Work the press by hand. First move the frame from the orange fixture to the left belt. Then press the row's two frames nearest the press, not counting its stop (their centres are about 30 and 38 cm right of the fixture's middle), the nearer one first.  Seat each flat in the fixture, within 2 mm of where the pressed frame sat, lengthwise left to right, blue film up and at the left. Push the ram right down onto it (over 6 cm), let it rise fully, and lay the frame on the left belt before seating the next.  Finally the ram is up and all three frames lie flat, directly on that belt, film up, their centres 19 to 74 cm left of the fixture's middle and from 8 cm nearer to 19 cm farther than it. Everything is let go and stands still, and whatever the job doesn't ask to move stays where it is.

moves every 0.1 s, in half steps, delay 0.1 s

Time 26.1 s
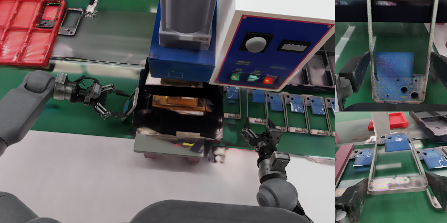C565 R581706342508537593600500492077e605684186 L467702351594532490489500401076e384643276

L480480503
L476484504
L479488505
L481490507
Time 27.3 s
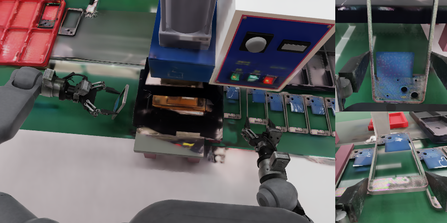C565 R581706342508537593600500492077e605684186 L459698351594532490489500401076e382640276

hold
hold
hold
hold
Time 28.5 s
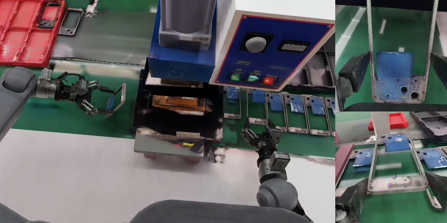C565 R581706342508537593600500491077e605684186 L454700354588547502502500400076e377633269

L484504499499480529490
L484504499496480527490
L486506500496482527490
L488508500494482527490
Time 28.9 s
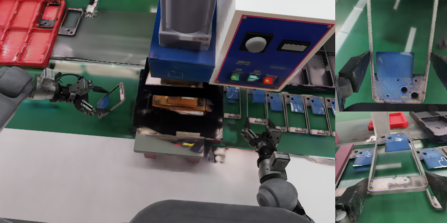C565 R581706342508537593600500492077e607684186 L449702355575565514519500402076e373627261

L490508500494480527490
Re515492506 L492508501494480527490
Re517492505 L496510501492480526490
L498512502490480526490
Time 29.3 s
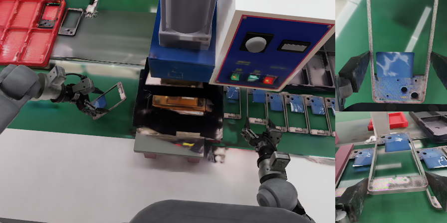C565 R581706342508537593600500492077e608683187 L445705356557580521535500406076e372625258

L502512502490480526490
L507512503490480524490
L509514503487480522490
L509514505487480522490
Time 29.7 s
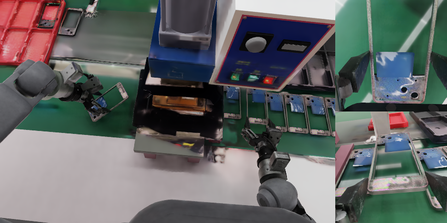C565 R581706342508537593600500492077e609683187 L445708357539590522549500413076e374623263

L492522503482474529490e567304603
Re513494506 L476524504480468538490e597294614
Re513492506 L454524505478466542490e615310611
L441522512480466542490e625344595
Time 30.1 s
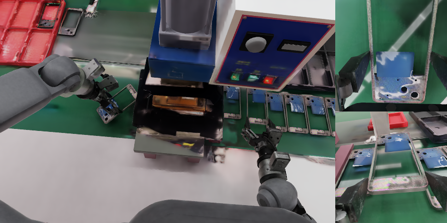C565 R581706342508537593600500491077e610682187 L453712357531594516556496417076e381605277

L454522514488478528490
L481532505490488516490
L492536499495494507504e542490534
L496532501
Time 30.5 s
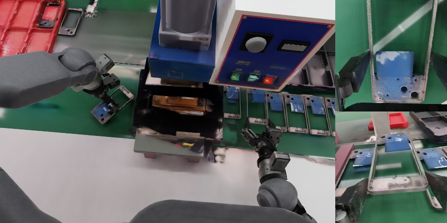C565 R581706342508537593600500492077e611681188 L447717359509599509571500429076e401586293

R500484500500492500490 L491520497498500502514
R498468500500484500490 L496508499498500500513e530480511
R506444499502476498490 L498502500500500500510e538468512
R506432499502468498490 L492498501
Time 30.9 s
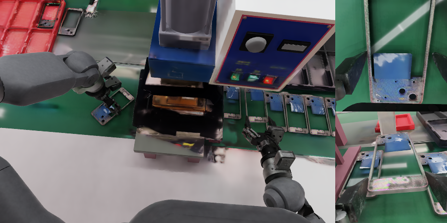C565 R580702343499537593600501500077e615677188 L446721358509599509571500429086e406583296

R512452500501480496490e557440501 L494500499
R514454500499480496490e553436504 L500480498502500498500e524466496
R499442496498468498490 L502458498503498495500e526446486
R504434501503466495490 L500438498511506490500
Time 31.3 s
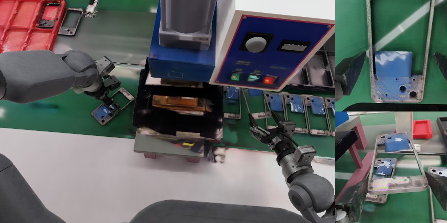C565 R578691342480537591598502521077e627665188 L446718358510599510571500430088e408579295

R501448504501466496490 L507436495516514483500
R496464503500466498490 L511446490517518481500e464468441
R495466505502466498490 L515454490517522479500e465478445
R489478506500466498490e539448542 L510460486517522479500
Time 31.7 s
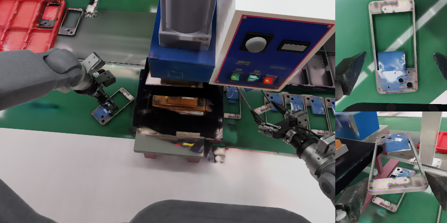C565 R575680341456535583589501547077e635653192 L448706358523596519563500422088e403572285

R485480508499466496490e541444554 L510462488517522477500
R481484509501464496490 L514462488514522475500
R477488508500464498490 L512462488512522476500
R477496508498464498490 L513462490512522476500
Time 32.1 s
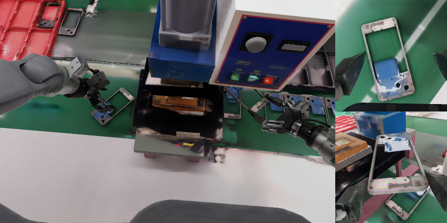C565 R569676341436535568573500569077e643643203 L452699356542588524548500412088e393574275

R475496508500464498490 L514460496512522476500
R477502508499464496490 L514458496510520476500
R471496509499464496490 L516458497510522474500e468538479
R456482519502466502490 L522458498510522474500e472542490
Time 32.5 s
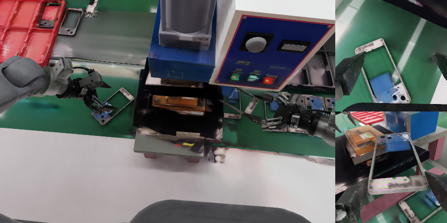C565 R562676340420538547551501586077e647637218 L456690353561576521532500405088e387579269

R451478522505464503490 L524458500508522472500
R441484522503464504490 L533458501506522473500
R433488523502466502490 L533462505506520475500
R454490516502480502490 L521478503504512485500
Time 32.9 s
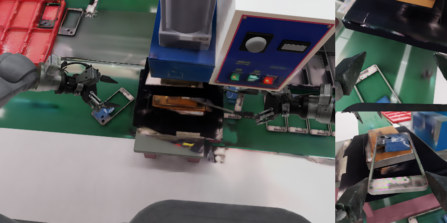C565 R551675342410537524526500597077e640655234 L463682352578561513516500401088e383586270

R454494517500488502490 L519482503502510488500
R444506515498488500490 L533474501501514484500
R427506514500486500490 L537474502501516484500
R453502510500490500490 L523484502502510489500e505514519
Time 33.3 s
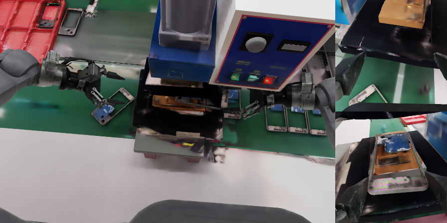C565 R540675344408537514515500599077e635660247 L468676352585552506507500400088e384589274

R459500507500494500490 L521486505501508492500e503516516
R461506510500496500490e488500528 L527482502500508490500
R457506507e488500528 L529482503500508490500
R467506507498496498490 L522488500500508490500
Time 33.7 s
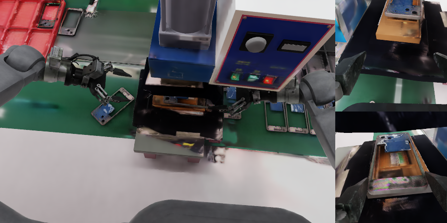C565 R531675346408537510511499599077e631663254 L473673353589545501501500400088e385592278

R474504504 L516490501501508492500
R483502505 L511494502
R486504504 L511494502502504498500
R486504502 L510494500
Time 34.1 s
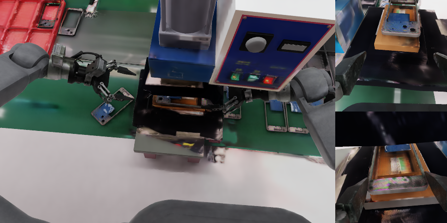C565 R526676347408538508509500600077e629663257 L476671353591541497497501400088e387593281

R488502502 L510494500499502496500
R488502502 L510494500
R488502502 L508498501500504498500
R488502500e501492506 L508494501e501510508
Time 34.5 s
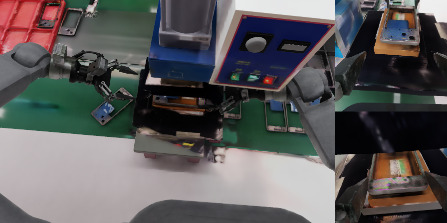C565 R524676347408538508509500600077e628664258 L478670353592539496496500400088e387594282

R488502500e503492506 L508496501502504498500e499512504
R494502501 L504496501
hold
hold
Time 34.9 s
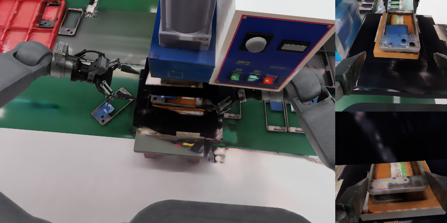C565 R522677347408538508509500600077e628663259 L479670353592538495494501400088e387596282

hold
hold
hold
hold
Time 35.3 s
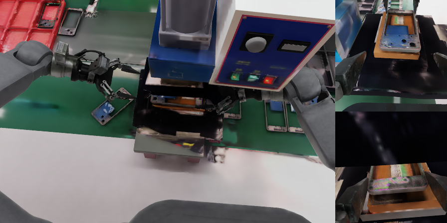C565 R522677347408538508509500600077e628663259 L479670353592538494494501400088e387596283

hold
R503502504500498500490
R505502505
R505502505
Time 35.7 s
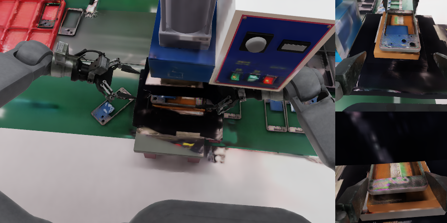C565 R522677347408538508508500600077e628663259 L479669353592538494493501400088e387595283

R502504502
R500506500
R500508498
R500508498500498500514
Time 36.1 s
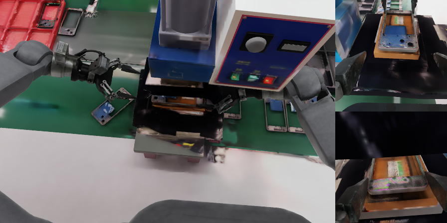C565 R523677348408538508508500600077e628663260 L479669353592538494493501400088e387595283

R500506498500498500512
R500504498500500500510
hold
hold
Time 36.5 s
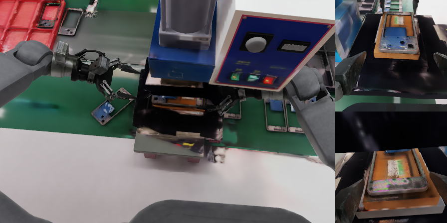C565 R523678348408538507508500600087e628663260 L479669353592538494493501400088e387595283

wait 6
R522496497
R543494491
R563492490500508500500
R571496489500516500500
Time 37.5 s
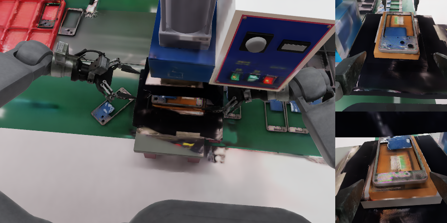C565 R526677347408537507507500600088e629662258 L479669353592538494493501400088e387595283

R561498488500516498500
R560500484498518498500
R566498483498524500500
R572502482500526498500
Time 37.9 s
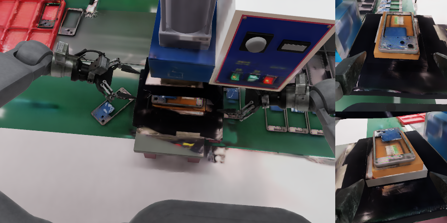C565 R539676345409537518519500598088e637658246 L479669353592538494493501400088e387595283

R569506479500526498500
R569506479498528498500
R559510478498522498500
R559518476498526498500e525412427
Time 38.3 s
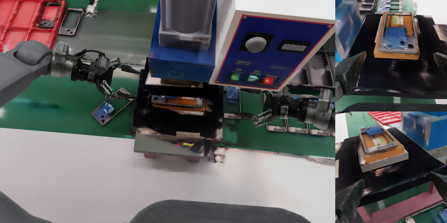C565 R553675343414537536539500592088e644646228 L479669353592538494493501400088e387595283

R563526478498534498500e524354435
R539526476495520497500
R532538471493518495500 L502480500500500500493e490504487
R545532479498532500500 L502460500500498500493e487500480
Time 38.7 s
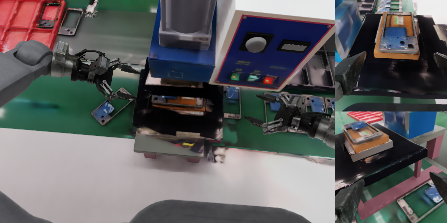C565 R565677340424536554557499582088e648621218 L479669353592538494494501400087e387595282

R547556464493530495500 L504436499500498498479
R538558461491526495500 L504428497500500498483
R528538475494524499500 L504432499502500500488
R525528480496524501500 L514436498502498500480e486498476
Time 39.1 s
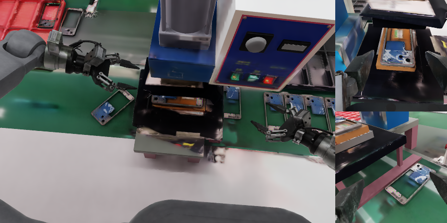C565 R574684337437537568573499568088e646595221 L479657353592538495495500400068e385594278

R527530481498526500500 L523434494500498500482e486500478
R525530482498524500500 L525438494502500498487
R523530480498524500500 L545464493502502500488
R527532479498526500500 L563492490500500500492
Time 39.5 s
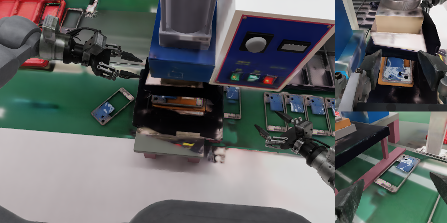C565 R580688334451537579585499553088e645592222 L483646353593538497496501400049e383592275

R523532478496522503500 L566500483500502500494
R527536477498528502500 L541522487e502516514
R537540478498536500500 L521546493e498528514
R534548470496536503500 L507566495
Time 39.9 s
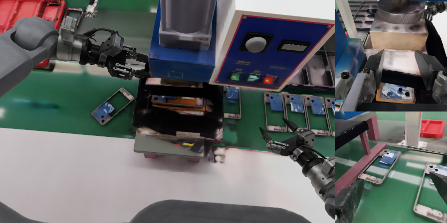C565 R587694332468537587594498535088e646595222 L493647352593537497496502400042e385592277

R534544472498536502500 L501578494
R536546474499538504500 L497590492495500505500
R530544475499534504500 L495590493495500505500
R516532483496520503500 L495566493e498530512
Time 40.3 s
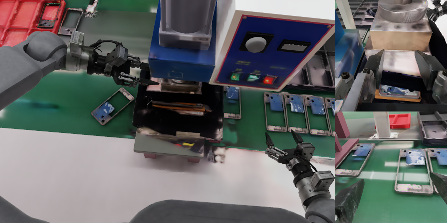C565 R596702328493537593600499508088e648605220 L495658352593536497496502400042e385596280

R511532492496514503500 L495554493e497530507
R516534501500514500500 L495542495
R517536503500514500500 L495542495
R514530502500512502500 L495540495
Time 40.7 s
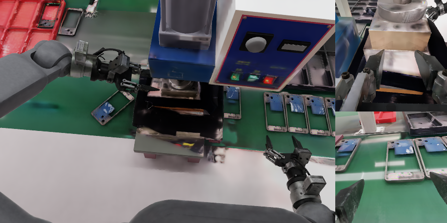C565 R599708326503538593600500497088e649616218 L495665352593536497496502400042e385600282

R509518503500508502500 L495534495
R507516505 L495530495
R505514507 L495530495
R506512509 L495530495
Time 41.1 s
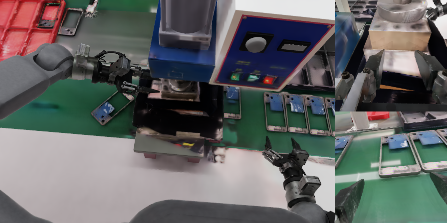C565 R600712327507538592600501493088e649622216 L495668352593536497496502400042e386601283

R504510510 L493530495
R504510510 L493528495
R503510508 L493530495
R503508508 L493532495
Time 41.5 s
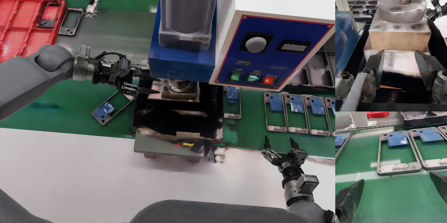C565 R600714328507538592600501492088e649625216 L495669352593536497496502400042e386602283

R503504506 L493532495497500505500
R503500506 L493532493495500505500
R501500504 L491532493495500507500
L491532493495500507500
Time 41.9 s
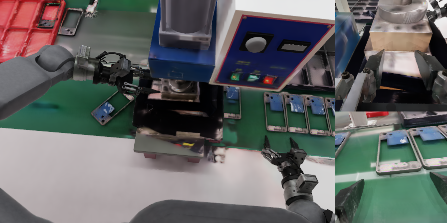C565 R600715328507538592600501492088e648627215 L495669352594535497495503400042e386602284

L491532493495500507500
R505500503 L491532493495500507500
R502500502 L491532493495500507500
L491532493495498507500
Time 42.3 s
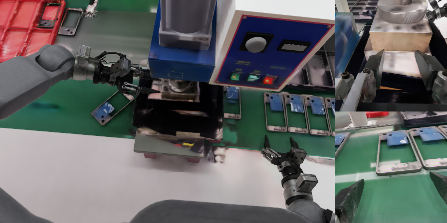C565 R600715329507538592600500492088e648627215 L495669352594535496495503400042e386602284

L491532493495498507500
L491532491495500507500
L491532491495500507500
L491532491495500507500
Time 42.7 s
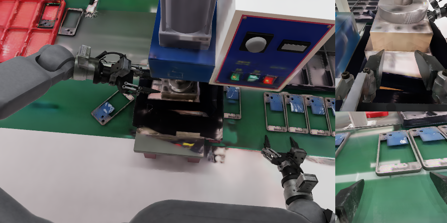C565 R600715329507538592600500492088e648627215 L495669352594535497495503400042e386602284

L491532491495500507500
L491512491495500507500
L491492491495500507500
L492458491
L497428494
L500412498e481498471
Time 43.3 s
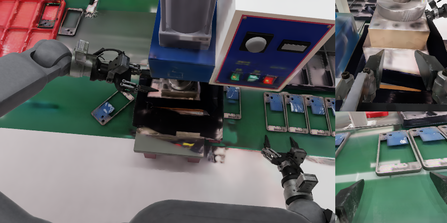C565 R600715329507538592600500492088e648627215 L494664352592538496496500400042e385600281

L502410498e481504473
L486420500502500498516
L470430501502500498516
L461454506500498500525
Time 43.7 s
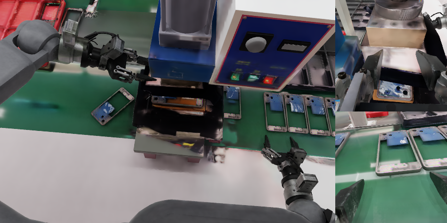C565 R600715329507538592600500492088e648627215 L492647351593538495495500400049e382599277

L465468510502498500517
L481486505502500500510
L492494503
hold
